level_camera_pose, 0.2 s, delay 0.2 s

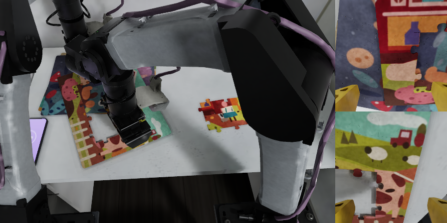R -80 481 281, 0 100 -1, 54 -1 -84, 74. L -221 476 502, -1 100 -2, 44 -1 -90, 74. Camera 539, 2 83 56, 100 -3 0
R480620320500600499554499416074 L445619376499600498544499410074

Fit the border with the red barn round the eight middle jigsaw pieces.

R481620320501600499554499416074 L445624374500600500545500410074
